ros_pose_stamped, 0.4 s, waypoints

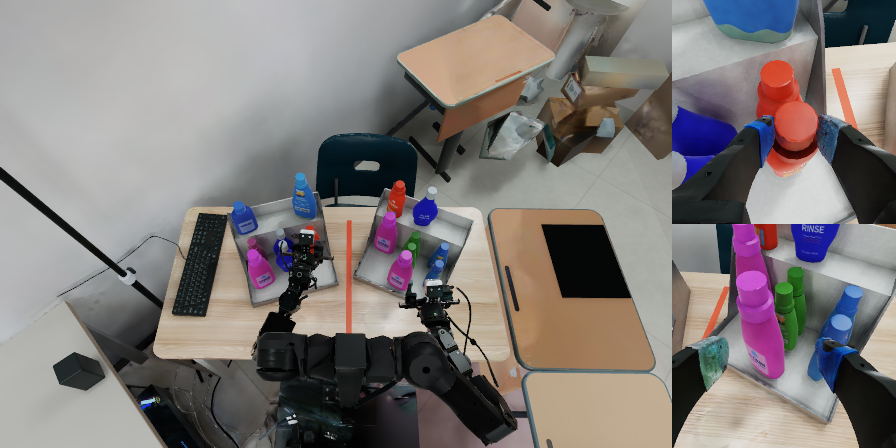R 262 -211 273, 93 8 -35, 9 -100 0, 60. L 426 129 195, 87 -7 -50, -8 -100 -1, 29. Camera -180 11 1345, 51 3 -86, 3 -100 -2
right_pose: {position: {x: 0.2616, y: -0.2113, z: 0.2730}, orientation: {x: -0.820, y: -0.039, z: -0.570, w: 0.024}}
right_gripper: {position: 0.0596}
left_pose: {position: {x: 0.4255, y: 0.1294, z: 0.1952}, orientation: {x: 0.864, y: -0.038, z: 0.502, w: 0.017}}
left_gripper: {position: 0.0291}

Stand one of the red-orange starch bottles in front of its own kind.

right_pose: {position: {x: 0.2615, y: -0.2113, z: 0.2729}, orientation: {x: -0.821, y: -0.039, z: -0.569, w: 0.024}}
right_gripper: {position: 0.0607}
left_pose: {position: {x: 0.4233, y: 0.1280, z: 0.1800}, orientation: {x: 0.867, y: -0.036, z: 0.496, w: 0.020}}
left_gripper: {position: 0.0002}
